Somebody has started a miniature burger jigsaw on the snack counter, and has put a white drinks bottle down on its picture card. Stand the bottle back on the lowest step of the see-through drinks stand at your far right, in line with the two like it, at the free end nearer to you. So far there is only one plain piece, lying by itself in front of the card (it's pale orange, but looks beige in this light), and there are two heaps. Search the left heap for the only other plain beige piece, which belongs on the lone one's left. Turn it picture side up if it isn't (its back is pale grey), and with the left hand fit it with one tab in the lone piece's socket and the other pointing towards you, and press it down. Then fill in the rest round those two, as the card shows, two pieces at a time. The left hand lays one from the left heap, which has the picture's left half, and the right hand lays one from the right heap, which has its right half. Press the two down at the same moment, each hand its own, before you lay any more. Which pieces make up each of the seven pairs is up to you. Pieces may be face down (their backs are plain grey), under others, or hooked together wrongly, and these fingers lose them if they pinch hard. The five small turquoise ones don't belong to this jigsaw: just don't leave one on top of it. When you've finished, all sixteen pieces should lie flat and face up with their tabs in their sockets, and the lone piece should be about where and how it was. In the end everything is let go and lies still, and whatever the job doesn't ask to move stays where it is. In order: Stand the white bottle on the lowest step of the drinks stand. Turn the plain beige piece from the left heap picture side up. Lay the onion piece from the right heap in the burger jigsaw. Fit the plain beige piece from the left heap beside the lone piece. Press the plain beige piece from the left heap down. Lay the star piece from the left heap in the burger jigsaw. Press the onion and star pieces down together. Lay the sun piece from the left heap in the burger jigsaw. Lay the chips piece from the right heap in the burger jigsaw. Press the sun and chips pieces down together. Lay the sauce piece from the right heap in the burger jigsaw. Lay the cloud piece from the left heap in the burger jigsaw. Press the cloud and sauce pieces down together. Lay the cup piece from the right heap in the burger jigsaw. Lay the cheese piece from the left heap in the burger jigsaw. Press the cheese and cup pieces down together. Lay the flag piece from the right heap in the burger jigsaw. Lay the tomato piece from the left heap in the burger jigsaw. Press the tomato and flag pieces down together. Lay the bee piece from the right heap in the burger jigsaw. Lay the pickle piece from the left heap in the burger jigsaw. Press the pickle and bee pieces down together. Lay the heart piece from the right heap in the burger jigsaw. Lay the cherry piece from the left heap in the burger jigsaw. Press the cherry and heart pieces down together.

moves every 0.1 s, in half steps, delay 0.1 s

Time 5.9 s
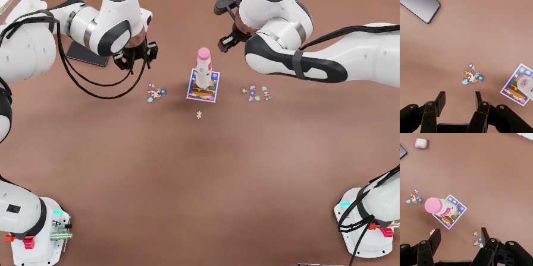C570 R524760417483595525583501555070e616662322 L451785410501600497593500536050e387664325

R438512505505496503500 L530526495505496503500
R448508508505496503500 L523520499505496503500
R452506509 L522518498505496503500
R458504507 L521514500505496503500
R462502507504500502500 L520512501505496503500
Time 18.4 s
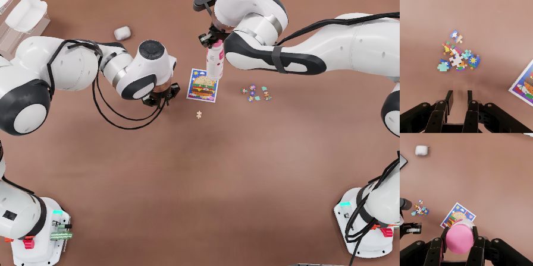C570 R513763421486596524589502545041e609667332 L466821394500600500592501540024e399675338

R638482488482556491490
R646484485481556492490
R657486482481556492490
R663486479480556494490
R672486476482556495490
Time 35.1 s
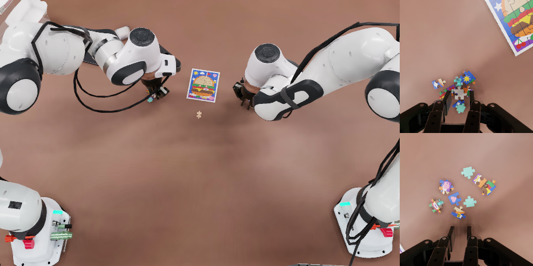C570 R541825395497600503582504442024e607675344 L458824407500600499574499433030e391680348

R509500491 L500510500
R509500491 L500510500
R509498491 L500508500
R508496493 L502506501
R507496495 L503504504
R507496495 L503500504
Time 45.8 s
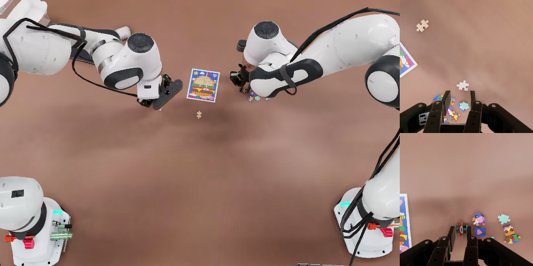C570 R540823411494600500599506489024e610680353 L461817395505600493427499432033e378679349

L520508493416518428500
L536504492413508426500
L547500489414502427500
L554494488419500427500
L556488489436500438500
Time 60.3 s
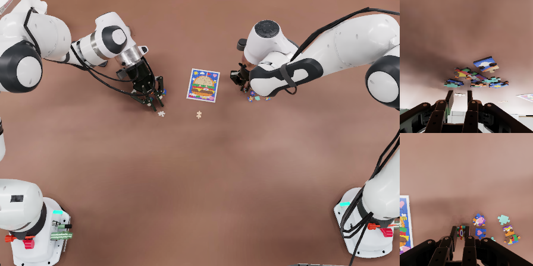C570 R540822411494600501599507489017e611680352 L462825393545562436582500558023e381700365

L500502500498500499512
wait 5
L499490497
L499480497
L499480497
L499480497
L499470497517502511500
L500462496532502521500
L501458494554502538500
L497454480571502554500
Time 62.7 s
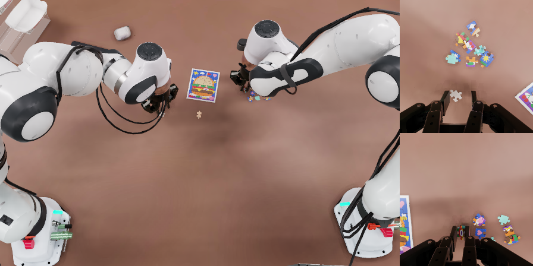C570 R540822411494600501599507489017e610680352 L465823391501600496582502558036e403675335

L490498502509502500500
L493498501509500500500
L495496502508500502500
L495494502508500502500
L495494502506502501500
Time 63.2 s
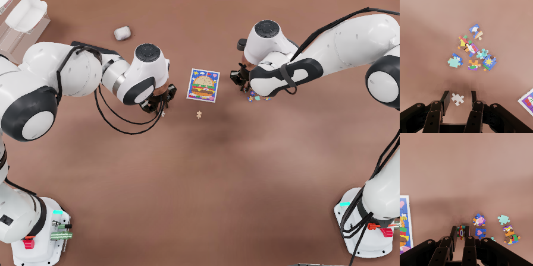C570 R540822411494600501599507489017e610680352 L464824391501600497582501558036e403675335

L496492503506502501500
L496492503506502501500
L495492502506500501500
L496492500
L495492497
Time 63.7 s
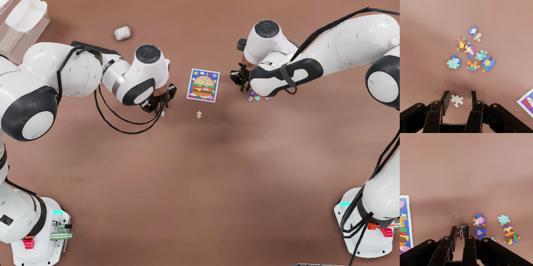C570 R540822411494600501599507489017e610680352 L464824392500600499582501557036e403675335

L496492498
L496490498
L496490498
L496492498
L496494498
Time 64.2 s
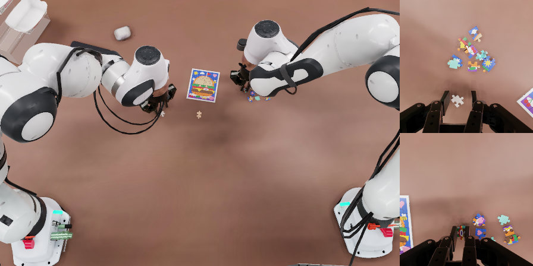C570 R540822411494600501599507489017e610680352 L464824392500600500582500557036e403675334

hold
hold
hold
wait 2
L503496499500488500500
L504490497500476500500
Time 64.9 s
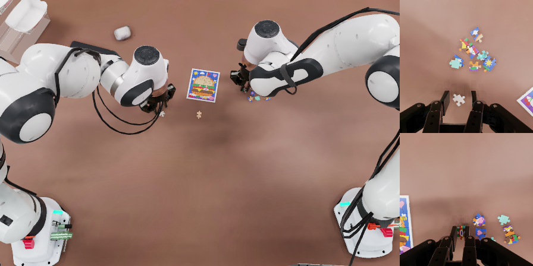C570 R540822411494600501599507489017e610680352 L463823392500600500581500558036e403674333

L505488491500452500509
L508486486500432500509
L509494480498418499492
L511502474496414498484
L510514478496434495486
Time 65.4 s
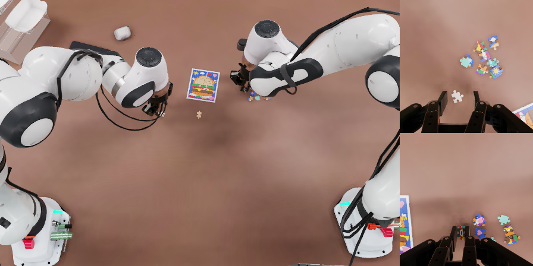C570 R540822411493600501599507489017e610680352 L464822391498600502556500583036e404673331

L508524484496456495500
L507522490496476495500
L506518497498486495500
L509516500498492495500
L512514499498494495500
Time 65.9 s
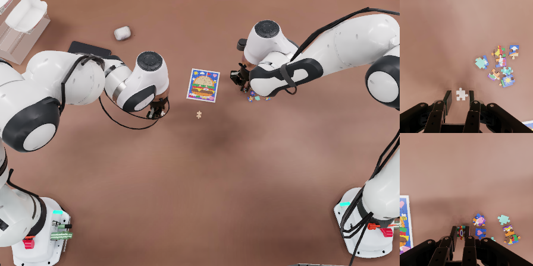C570 R540822411493600501599507489017e610680352 L463823388498600501536500593029e406673330

L513514498496496495500
L513514498496496495500
L512514499
L508512502
L507510504
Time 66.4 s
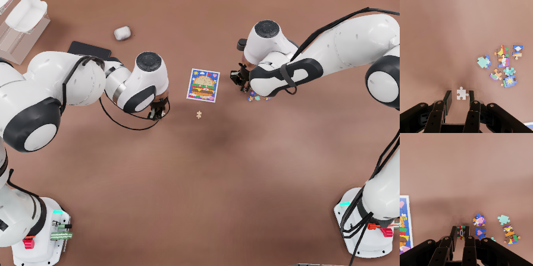C570 R540822411493600501599507489017e610680352 L464824388499600500533500594029e406674330

L506504506
L506500506
L504498505
L501498503
hold
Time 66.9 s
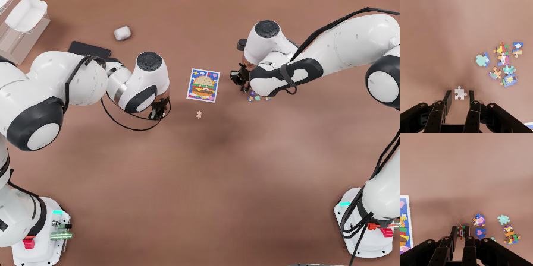C570 R540822411493600501599507489017e610680352 L465825388500600500534500594029e407675331

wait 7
L498500499
L498502499
L500504500
L499506502
L499508502
L499508502
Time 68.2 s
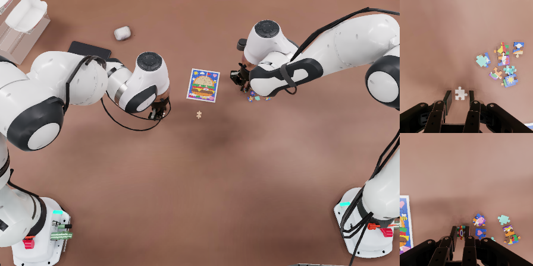C570 R540822411493600501599507489017e610680352 L465825388500600499534501594029e407675331

L501508503
L503508504
L504506505
L504504505
L504502505
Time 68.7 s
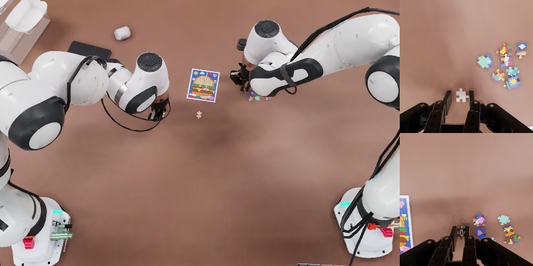C570 R540822411493600501599507489017e610680352 L464826388499600499534501594029e407675331

L504502505
L504502505
L504502505
L503502504
L501502503
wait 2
L500502500501500498490
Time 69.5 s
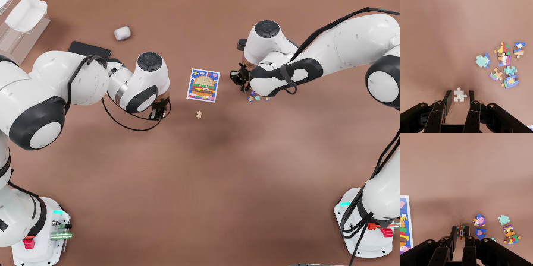C570 R540822411493600501599507489017e610680352 L465826388500600499534501594029e408675331

L500502500500500500490
L499502497500500500491
L497502496
L497502496
L497502496
L497502496
L497502496
L497498496
L497492496
L497486496
L497482496
L497482496
L497482496
L497482496
L497482496
L497482496
L497482496
L497482496
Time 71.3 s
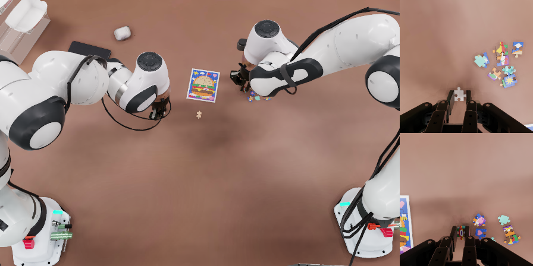C570 R540822411493600501599507489017e610680352 L465826389500600500534500594020e407675331

L496484495
L496488495
L496494495
L497500496
L499504497
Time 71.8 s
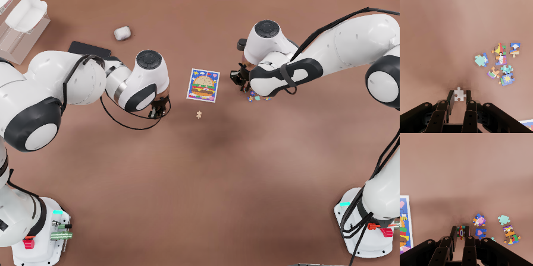C570 R540822411493600501599507489017e610680352 L465823388500600500534500594020e406674330

L500504500
L502504501
L504502502
L504502502
L504502502
L504502502
L504502502
L504502502
L504500502500506500500
L503496504500510500500
L503494504500524500500
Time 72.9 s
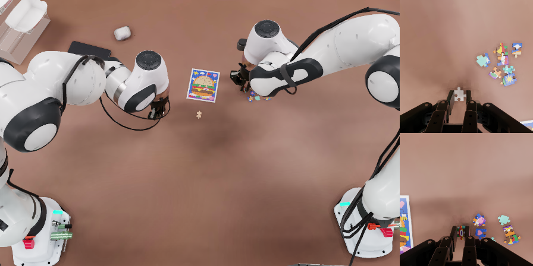C570 R540822411493600501599507489017e610680352 L465823388500600499535501594020e406674330

L502494505500534500500
L500492504502546501500
L499492506502554501500
L496490507502562501500
L495490509504566502500
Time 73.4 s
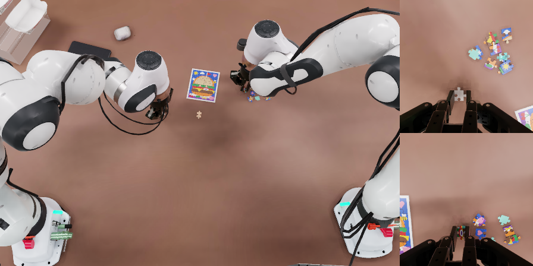C570 R540822411493600501599507489017e610680352 L466823387501600499557500582020e405674331

L493490510504570502500
L493490510503574504500
L492490507503578504500
L493490505503580504500
L493490505503582504500
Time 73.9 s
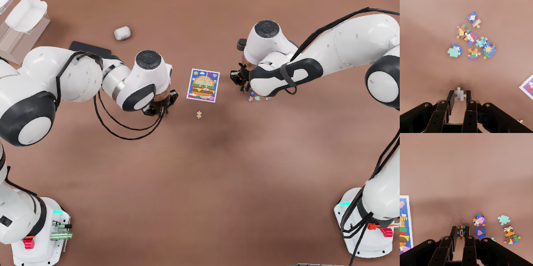C570 R540822411493600501599507489017e610680352 L466823387502600499587499549020e403674333

L492492507503584504500
L492492507503586504500
L494494508503586504500
L494496508503584504500
L494498508504584502500
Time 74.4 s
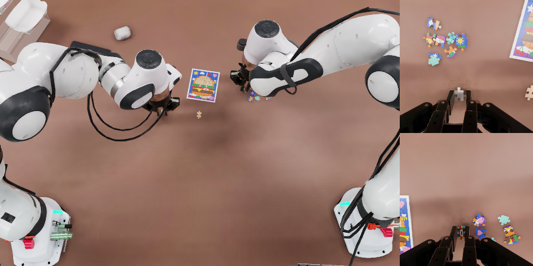C570 R540822411493600501599507489017e610680352 L466822387501600498600499497020e400673334

L494500508504582502500
L494502508503580504500
L493506505503576504500
L495508504503574504500
L497512505503568504500
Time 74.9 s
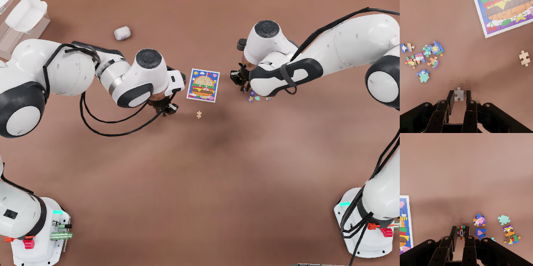C570 R540822411493600501599507489017e610680352 L465821387501600499585498448020e398673336

L498514504501564503500
L498518504501558503500
L497520505501554503500
L497526505501536503500
L499530506501522503500
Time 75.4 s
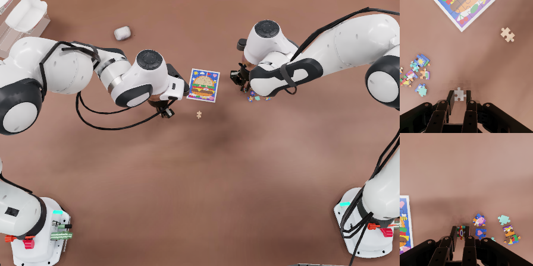C570 R540822411493600501599507489017e610680352 L465821387501600499560499420020e396673337

L501528507502510501500
L502522508502506501500
L506518510
L507514513
L507512513
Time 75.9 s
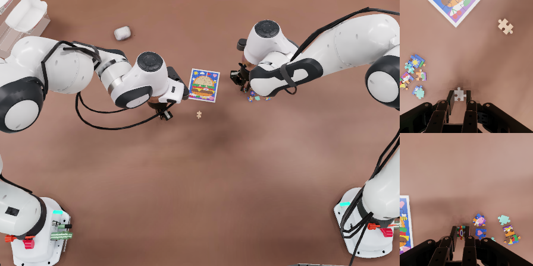C570 R540822411493600501599507489017e610680352 L464823386499600499556499417020e396674339

L507512513
L508512511
L507512508
L506508506
L504504502
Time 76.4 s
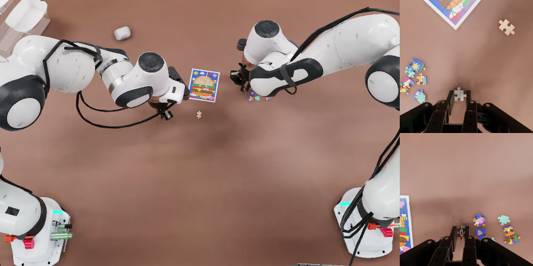C570 R540822411493600501599507489017e610680352 L465825388499600500554500416020e397676340

hold
L500496500
L498494499
L499496497
L497496496
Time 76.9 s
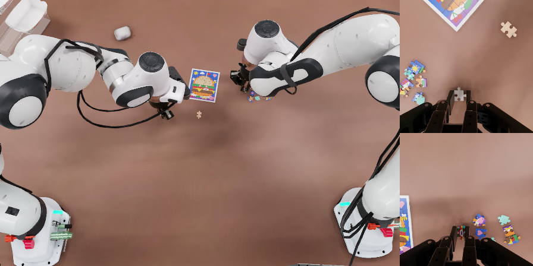C570 R540822411493600501599507489017e610680352 L465826388500600500555500416020e397676341

L497496496
L496496498
L496496498
L496496498
L496496498500500500508
L496496498500500500508
L496496498500500500507
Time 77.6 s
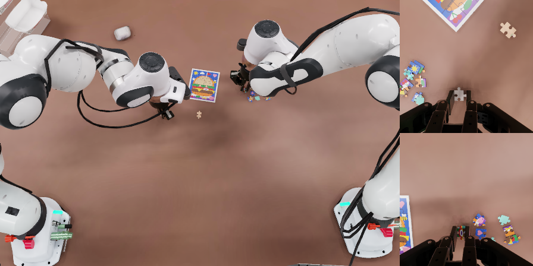C570 R540822411493600501599507489017e610680352 L466826388500600500555500416024e397676341

L496496498
L496496498
L496496498
L496496498
L496498498
L496498498
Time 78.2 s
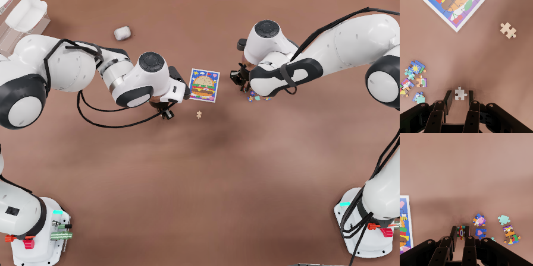C570 R540822411493600501599507489017e610680352 L465825388500600500555500416027e397676341

hold
hold
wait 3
L501492498
L501482498
L500484500
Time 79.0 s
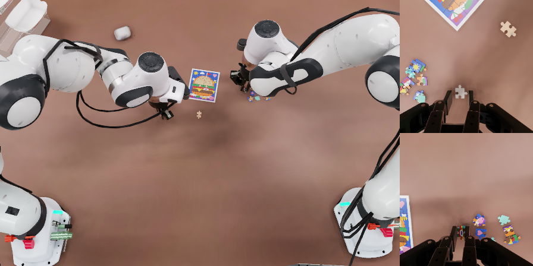C570 R540822411493600501599507489017e610680352 L465825388500600500555500416027e396676340

L498488499
L496486498499512502514
L496482495497522501514
L497480496496544503513
L495478497498560504500
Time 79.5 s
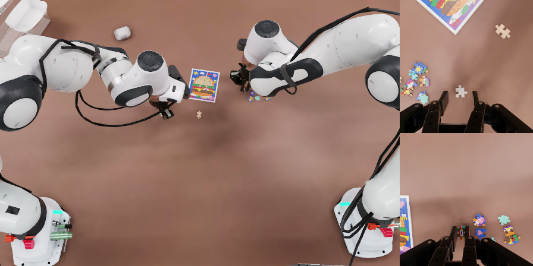C570 R540822411493600501599507489017e610680352 L466822388501600501550500413041e395674339

L493480501498574504500
L494482503499584502500
L493484505501594503500
L493488505501600503500
L493490505500604504500
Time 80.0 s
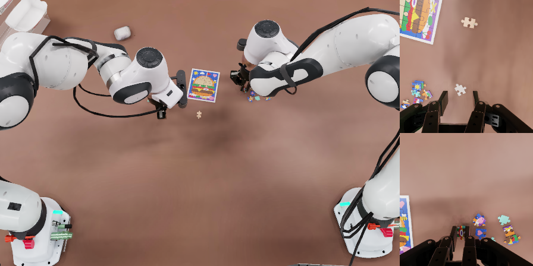C570 R540822411493600501599507489017e610680352 L466818388501600500504500400041e392673339

L495494504500606504500
L497498505499608502491
L501502507498610499491
L503508506481600481492
L507512504463588464500
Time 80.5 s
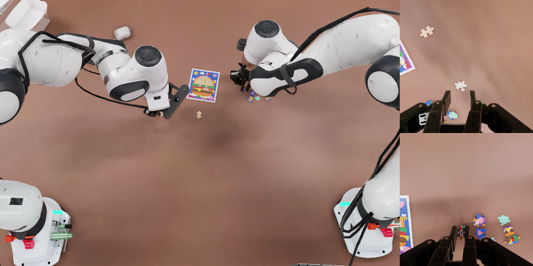C570 R540822411493600501599507489017e610680352 L465815388501600500440501420032e386674341

L510518503441560450500
L520520506424536439500
L534522509416516432500
L548520508411506430500
L557520503413500433500
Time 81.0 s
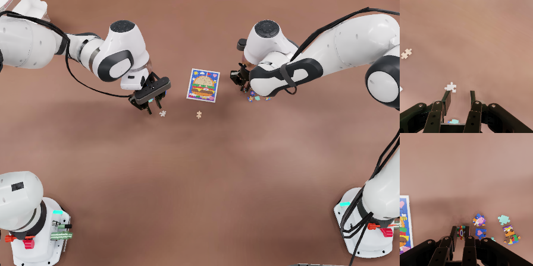C570 R540822411493600501599507489017e610680352 L459816388519592465417496445032e369684354

L561518501417498435500
L558514502432496445500
L554512501447496456500
L545506501464498469500
L538498502477498479500
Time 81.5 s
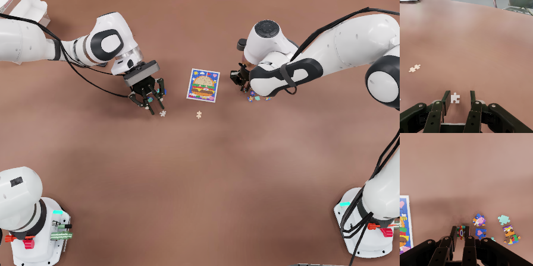C570 R540822411493600501599507489017e610680352 L463820388542562434416498445032e355711369

L530498500485500485500
L524504497490500488500
L521510495491500491500
L521518495491500491500
L521520495491500491500
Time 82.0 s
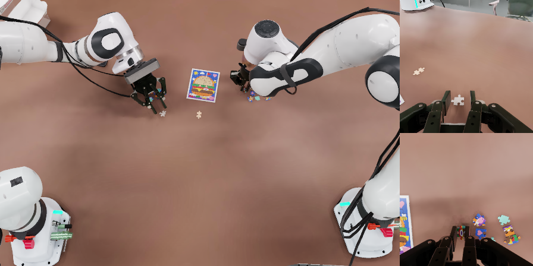C570 R540822411493600501599507489017e610680352 L464819388544558431416499445032e355716370

L521522495491500491500
L521522495491500491500
L520522497491500491500
L520520497491500491500
L518520496491500491500
L518520496490500493500
L518518496492500494500
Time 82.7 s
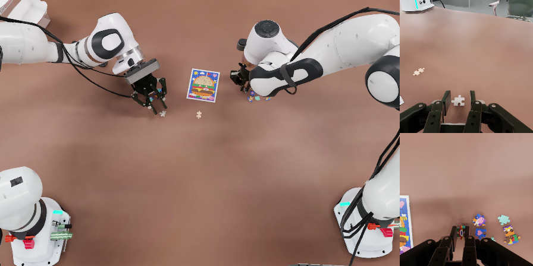C570 R540822411493600501599507489017e610680352 L465820388545557431416499445032e355717371

L517516498492500494500
L514512499494500494500
L507506499
hold
L497494501
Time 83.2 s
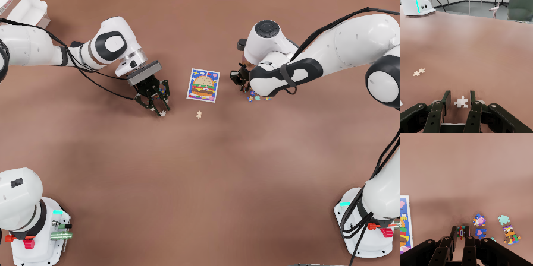C570 R540822411493600501599507489017e610680352 L467823388547552429416500445032e357721372

L495492502
L496494500
L495494497
L495494497
L495494497
L495494497
L495494497
L496496495
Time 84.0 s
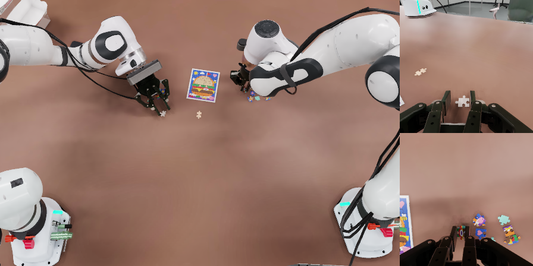C570 R540822411493600501599507489017e610680352 L467823388547552429416500445032e357722372

L496498495
L498500495
L497500496
hold
hold
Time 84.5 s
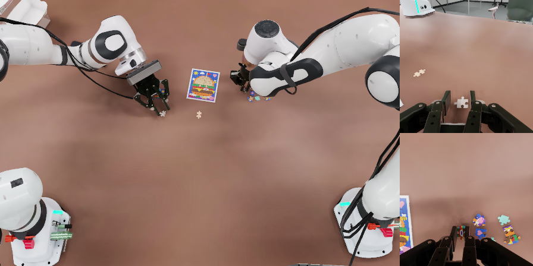C570 R540822411493600501599507489017e610680352 L467822388546553429416500446032e357721372

hold
hold
hold
hold
hold
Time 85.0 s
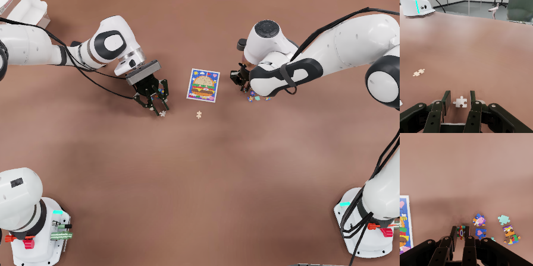C570 R540822411493600501599507489017e610680352 L466822387546553429416500445032e356721372

hold
L504504500
L504506500
L504508500
L504510500
L504512502
L504514502
L504516502
L504518502
L506518501
L506520501
L506520501
L508520502
L508520502
